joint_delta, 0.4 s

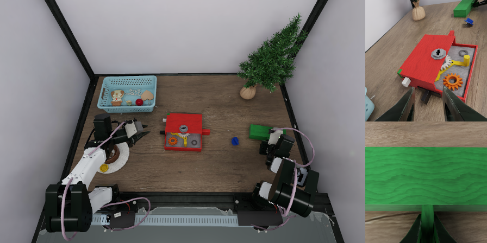R joints -27 72 11 20 -12 -11, 275 -403 28, 75 -14 -65, -18 -98 0, 10. L joints 0 64 30 -4 56 47, 271 167 172, 44 -83 -35, -89 -38 -24, 26. Camera -168 -8 952, 52 2 -85, 0 -100 -2

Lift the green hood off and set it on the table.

R500500500500500500518 L500500500500500500501
